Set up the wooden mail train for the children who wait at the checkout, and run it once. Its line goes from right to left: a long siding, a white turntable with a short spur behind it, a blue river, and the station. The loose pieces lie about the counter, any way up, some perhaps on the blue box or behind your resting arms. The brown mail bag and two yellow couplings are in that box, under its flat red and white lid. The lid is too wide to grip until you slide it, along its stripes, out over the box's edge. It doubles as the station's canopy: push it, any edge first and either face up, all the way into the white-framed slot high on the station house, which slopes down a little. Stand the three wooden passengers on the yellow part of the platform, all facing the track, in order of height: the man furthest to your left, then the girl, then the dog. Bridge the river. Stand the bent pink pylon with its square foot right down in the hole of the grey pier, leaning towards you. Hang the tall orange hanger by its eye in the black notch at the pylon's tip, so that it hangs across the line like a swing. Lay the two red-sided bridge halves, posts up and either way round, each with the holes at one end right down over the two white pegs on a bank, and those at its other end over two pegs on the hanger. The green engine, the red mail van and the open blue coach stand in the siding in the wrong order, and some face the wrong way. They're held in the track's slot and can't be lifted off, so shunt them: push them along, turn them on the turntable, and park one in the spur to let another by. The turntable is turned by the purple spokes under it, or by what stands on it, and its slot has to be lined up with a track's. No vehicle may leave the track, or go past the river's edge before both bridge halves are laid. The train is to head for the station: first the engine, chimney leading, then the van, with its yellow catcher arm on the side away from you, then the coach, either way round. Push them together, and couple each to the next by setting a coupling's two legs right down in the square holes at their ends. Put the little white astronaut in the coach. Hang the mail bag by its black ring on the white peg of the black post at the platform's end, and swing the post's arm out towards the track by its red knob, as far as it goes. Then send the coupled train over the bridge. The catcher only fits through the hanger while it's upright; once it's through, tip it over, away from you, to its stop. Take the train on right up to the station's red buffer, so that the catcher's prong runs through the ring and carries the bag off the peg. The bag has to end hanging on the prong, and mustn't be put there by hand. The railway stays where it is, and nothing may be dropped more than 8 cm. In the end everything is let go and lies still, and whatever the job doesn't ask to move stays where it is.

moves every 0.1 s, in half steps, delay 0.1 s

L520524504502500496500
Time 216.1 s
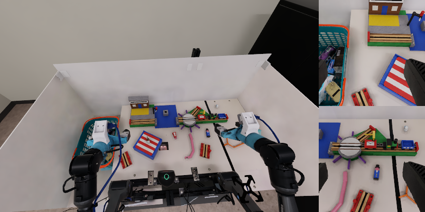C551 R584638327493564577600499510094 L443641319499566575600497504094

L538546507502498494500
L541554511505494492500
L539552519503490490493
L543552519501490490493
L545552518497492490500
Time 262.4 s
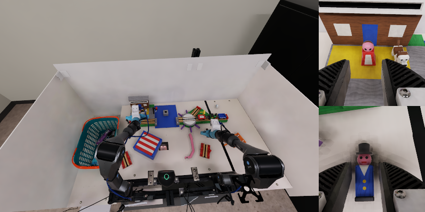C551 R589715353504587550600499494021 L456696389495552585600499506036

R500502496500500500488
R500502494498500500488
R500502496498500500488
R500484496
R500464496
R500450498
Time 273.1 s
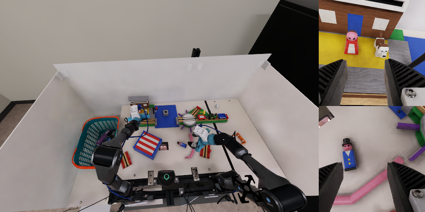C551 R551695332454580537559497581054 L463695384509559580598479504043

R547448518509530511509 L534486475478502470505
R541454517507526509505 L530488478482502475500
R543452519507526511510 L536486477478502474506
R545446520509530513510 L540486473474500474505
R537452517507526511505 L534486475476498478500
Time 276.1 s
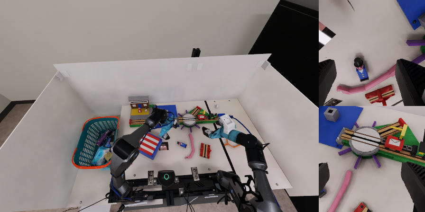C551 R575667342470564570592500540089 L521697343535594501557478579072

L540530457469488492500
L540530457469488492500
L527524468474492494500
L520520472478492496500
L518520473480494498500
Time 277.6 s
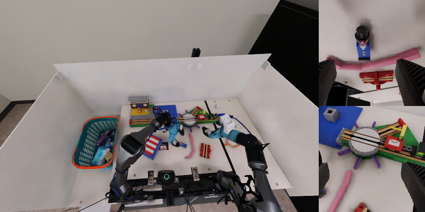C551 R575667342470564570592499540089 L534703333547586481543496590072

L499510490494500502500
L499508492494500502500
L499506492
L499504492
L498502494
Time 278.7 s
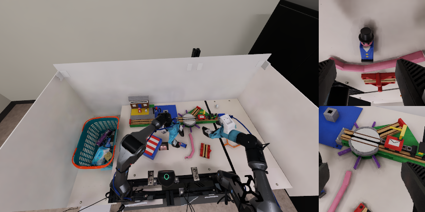C551 R575667342470564570592499540089 L535705331546586479543499590065

L525548486502500504482
L529558488504498504491
L524552496504498502495
L522542500
L514524505
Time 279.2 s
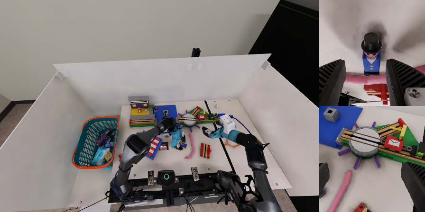C551 R575667342470564570592499540089 L539715327543587478543501590047

L508510507
L504504506
L502502506
L502502506504498498461
L502502506504498498461
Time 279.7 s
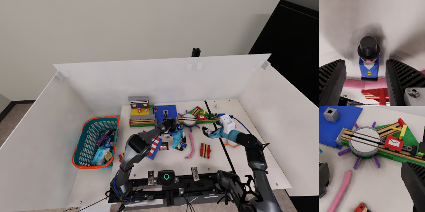C551 R575667342470564570592499540089 L540716327543587478543502590033

L502500504504500498476
L502498504502500498488
L500498504502500500488
L500498502502500500488
L500480502
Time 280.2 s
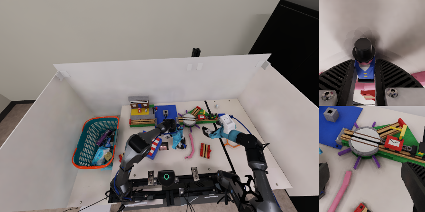C551 R575667342470564570592499540089 L540716327544587479542501591021

L500460502
L500446502
L500436500
L500452498
L498472498
L498486498
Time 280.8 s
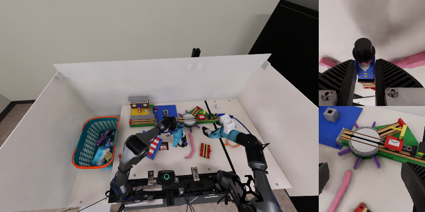C551 R575667342470564570592499540089 L541708328545587480542499591021

L498490498
L498490498
L498490498
L500490498
L500492500
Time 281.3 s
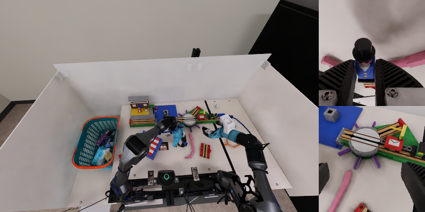C551 R575667342470564570592499540089 L540708328544587480542500591021

L500496500
hold
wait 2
L476494518514502501490
L453486536526506502490
L447488540528506502490
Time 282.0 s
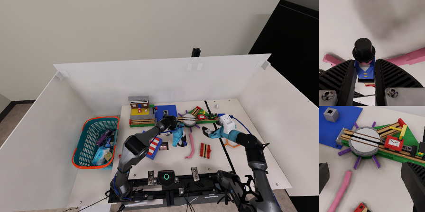C551 R575667342470564570592499540089 L538705328543589482544496590021

L440490551534506505490
L431490555538506505490
L442494548532506505490
L440492549534508507490
L436490553535508509490
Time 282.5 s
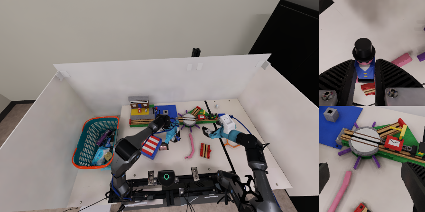C551 R575667342470564570592499540089 L527701337540591500549478585021

L442492546531506508490
L440490549533508509490
L434488553535508511490
L442492548531508508490
L440490549533510511490
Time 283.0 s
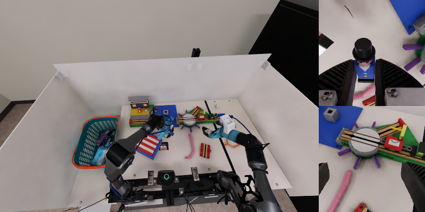C551 R575667342470564570592499540089 L515697345536592518555464575021

L433488555535510513490
L442490548531510512490
L438486551533510515490
L434486553533510517490
L442488548529510514490
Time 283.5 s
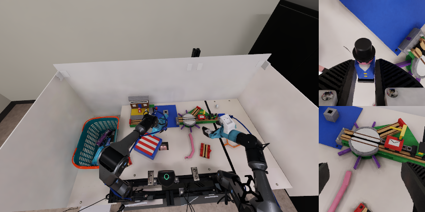C551 R575667342470564570592499540089 L503694354530589534563455563021

L438486549531510516490
L432484553533512519490
L440486547529510518490
L438484549528510520490
L432482553530510522490
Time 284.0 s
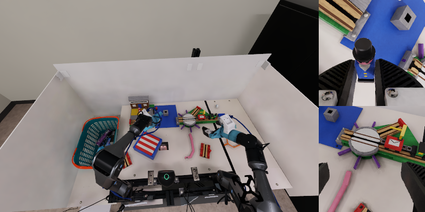C551 R575667342470564570592499540089 L491690363523584549572452550021

L440484547528510520490
L436484549528512522490
L434482553528512524490
L440484547524512522490
L438482549526512524490
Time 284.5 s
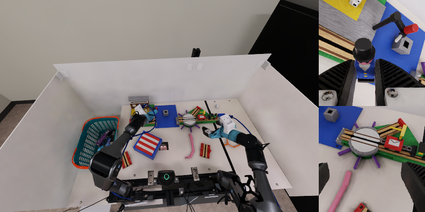C551 R575667342470564570592499540089 L479687372515578561582456536021

L434480551526512528490
L440482545524510526490
L438480547524512526490
L434480551524512528490
L442484548522512526490
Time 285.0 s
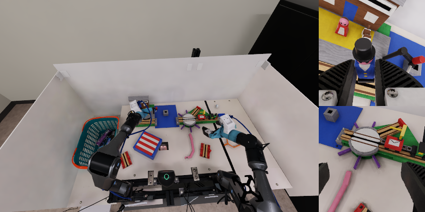C551 R575667342470564570592499540089 L467682381507569572591466524021

L440486549520512530490
L436486553520512532490
L444486548518512529490
L442486554520514528490
L435490559522516530490
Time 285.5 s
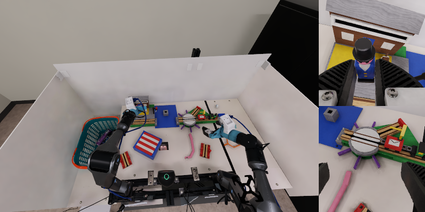C551 R575667342470564570592499540089 L454680389499562578597482515021

L441494556520516528490
L452522546517512519490
L463548537513510511490
L471564532511510507490
L480556519508508505490
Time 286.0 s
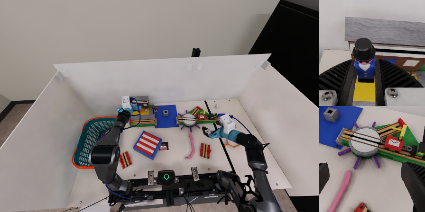C551 R575667342470564570592499540089 L444684397498554584600494506021

L489554511504504504490
L495546508504500504490
L498544506504498504490
L498542504504496504490
L500536502504498504490
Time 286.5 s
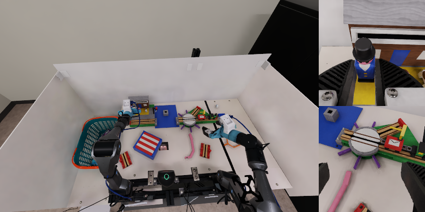C551 R575667342470564570592499540089 L443693398498554584600497504021

L500530502504498504490
L498526502
L498524504
L498524502504498504490
L498526502
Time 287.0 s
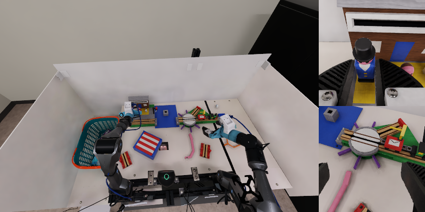C551 R575667342470564570592499540089 L443697398497553585600498505021

L496520502
L496514502
L496510500
L496508500
L496508500
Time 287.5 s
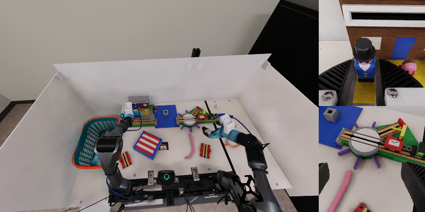C551 R575667342470564570592499540089 L443699398496552585600500505021

L496508500
L498506500
L498504500
hold
hold
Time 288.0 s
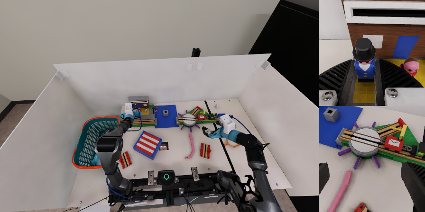C551 R575667342470564570592499540089 L443700398495552585600500506021

hold
L498498500498500500490
L496496498
L496496498
L498496498
L496502498
L496506498498500500490
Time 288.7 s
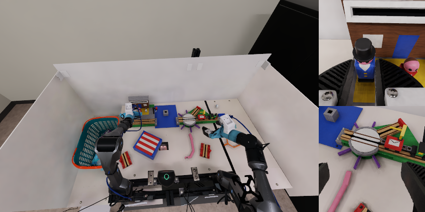C551 R575667342470564570592499540089 L443700398495552585600500505021

L498512498
L496516498
L496520500
L496516500
L496508500
L496502500
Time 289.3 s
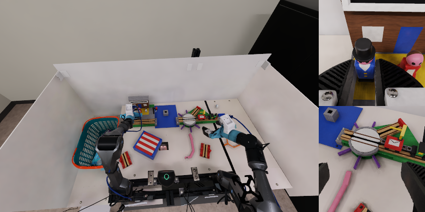C551 R575667342470564570592499540089 L443703398495553585600500505021

L496502500
L496502500
L496502500
L496502500
L496502500
hold
L498502500498500500514
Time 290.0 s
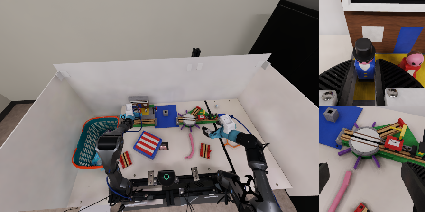C551 R575667342470564570592499540089 L443703398496552585600500505021

L498500500498500500512
L500500500498500500508
hold
hold
hold
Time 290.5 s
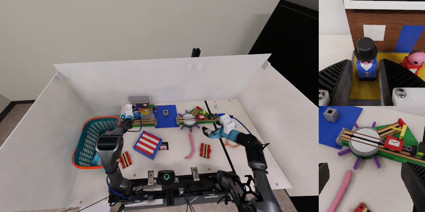C551 R575667342470564570592499540089 L443704397495553584600500505031

L501488488
L504478474
L505474466
L505476466
L506482470
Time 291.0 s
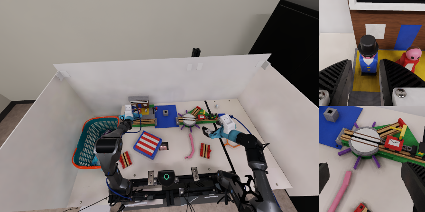C551 R575667342470564570592499540089 L442701394495553585600500506031

L508488475
L508490479
L510490479
L510490479
L510490479
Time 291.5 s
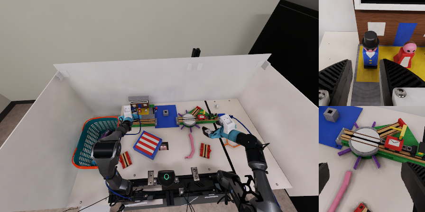C551 R575667342470564570592499540089 L442699390495553585600500506031

L509492485
L509496491
L509498493
L509498493
L508498495
L508498495
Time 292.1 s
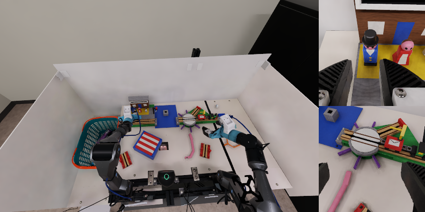C551 R575667342470564570592499540089 L443698389495553585600500506031

L506498494
L502500496
hold
hold
hold
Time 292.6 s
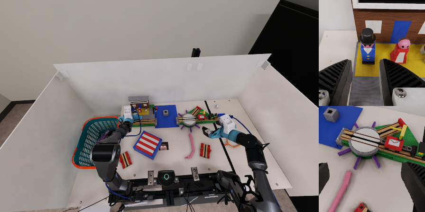C551 R575667342470564570592499540089 L443698388495553585600500505031

R486522495486506499500
R475544490472512496500
R471558488462520493500
R479562490459524491500
R481558492461526491494
R481558492461524489494
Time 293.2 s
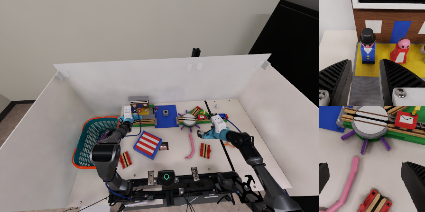C551 R569679340479581555595505530087 L443698388495553585600500505031

R479560488457524489494
R479562484457524489500
R477560484457522489500
R477562484457522489500
R479556484461520489495
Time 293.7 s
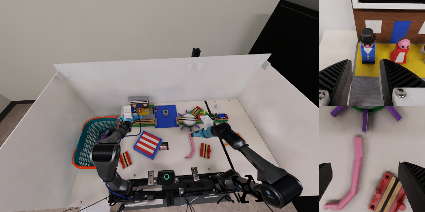C551 R562692337491595529599506514082 L443698388495553585600500505031

R483548487465518489495
R487538487471514492500
R493522491483508493500
R493518489484508495500
R493516489484508495500
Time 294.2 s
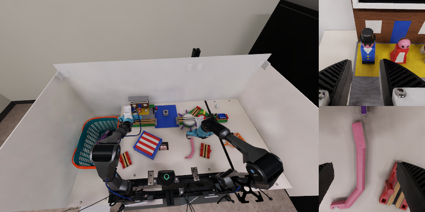C551 R559700335497599513600502505078 L443698388495553585600500505031

R495518490484508497500
R495516490486506497500
R495514490486506497500
R495512492486506495500
R495514492486506495500
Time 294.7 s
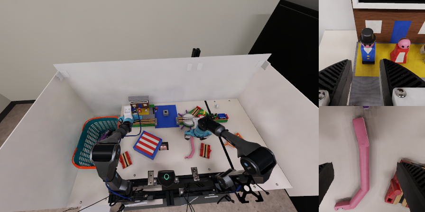C551 R557704335499600505600501500078 L443698388495553585600500505031

R497508492488504495500
R499504492492504497500
R503500492
R503498492
R503498492
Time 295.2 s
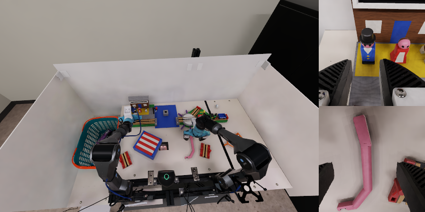C551 R556705335499600501600501499078 L443698388495553585600500505031

R504498494
R502498494
hold
hold
hold
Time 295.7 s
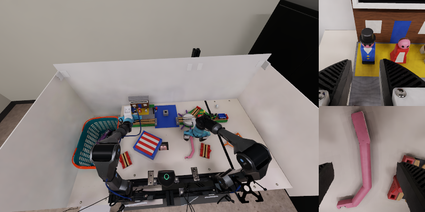C551 R557705334500600500600500498078 L443698388495553585600500505031

hold
hold
R500514498500498498476
R498528496500498498476
R498548496502498498476
R500564498502498498487
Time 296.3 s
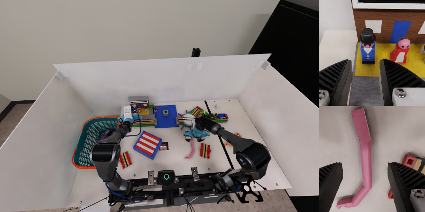C551 R556708332501600498600499498049 L443698388495553585600500505031

R502560502502498498494
R504552504
R504532504
R504518504
R504510504
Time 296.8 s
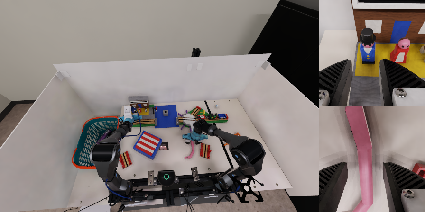C551 R556716332501600498600499499043 L443698388495553585600500505031

R504508502
R504508502502500498463
R504506502502500498463
R504506500502500498478
R502504500502500500491
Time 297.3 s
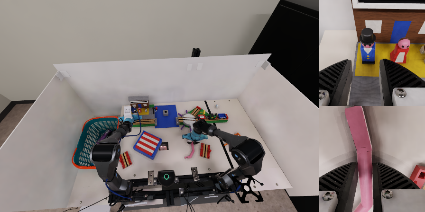C551 R556717332502600499600498498017 L443698388495553585600500505031

R502504500502500500491
R502504500500500500491
R504486500
R504466502
R504450500
R502436502
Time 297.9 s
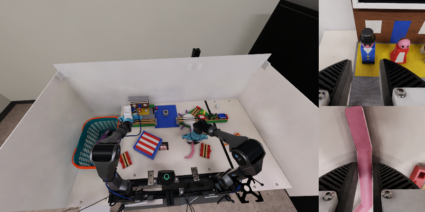C551 R556715333502600500600498499017 L443698388495553585600500505031

R500448502
R500464502
R500478500
R500480500
R500480502
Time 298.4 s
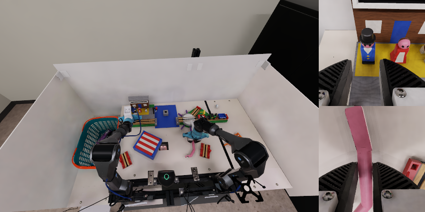C551 R556711333502600500600498499017 L443698388495553585600500505031

R500480502
R500484502
R500492502
R500496500
hold
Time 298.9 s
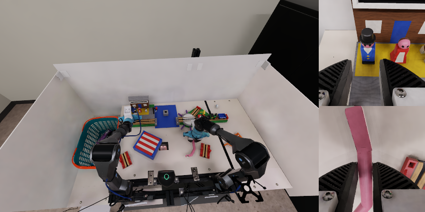C551 R557708333502600500600498499017 L443698388495553585600500505031

hold
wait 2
R478486520509496509490
R461474541517492519490
R458472545517490519490
R450468552520488524490
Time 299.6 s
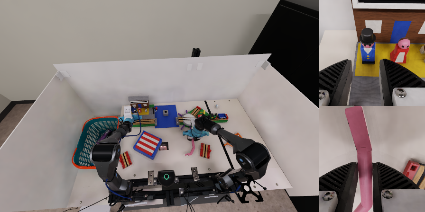C551 R553705336496600504600504502017 L443698388495553585600500505031

R445466558522488526490
R452472550520490522490
R447468556522490524490
R445464560522488526490
R452468554520490522490
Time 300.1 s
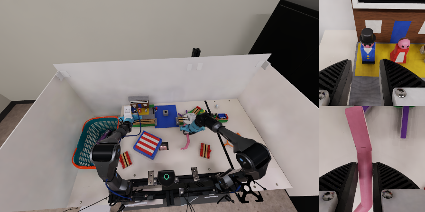C551 R545700345482597514598517511017 L443698388495553585600500505031

R449468558522490524490
R445470560522488524490
R452476554518490522490
R447472558520490524490
R445468562522490526490
